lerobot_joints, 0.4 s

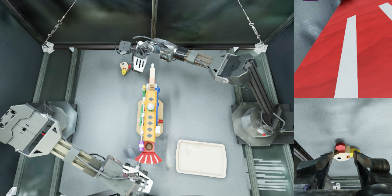R joints -32 46 -32 15 48 -29, 294 109 51, 9 50 -86, -99 15 -1, 40. L joints -31 25 2 7 64 77, -204 76 49, 10 -4 -99, -38 -92 0, 33. Camera -146 29 828, 32 1 -95, 1 -100 0
{"right_j1.pos": -31.5, "right_j2.pos": 46.5, "right_j3.pos": -32.0, "right_j4.pos": 14.6, "right_j5.pos": 47.6, "right_j6.pos": -28.7, "right_grip.pos": 67, "left_j1.pos": -31.4, "left_j2.pos": 24.9, "left_j3.pos": 2.2, "left_j4.pos": 6.6, "left_j5.pos": 63.7, "left_j6.pos": 77.4, "left_grip.pos": 55}

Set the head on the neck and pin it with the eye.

{"right_j1.pos": -32.0, "right_j2.pos": 46.0, "right_j3.pos": -31.3, "right_j4.pos": 13.8, "right_j5.pos": 47.5, "right_j6.pos": -27.3, "right_grip.pos": 68, "left_j1.pos": -31.4, "left_j2.pos": 24.9, "left_j3.pos": 2.2, "left_j4.pos": 6.6, "left_j5.pos": 63.7, "left_j6.pos": 77.4, "left_grip.pos": 56}
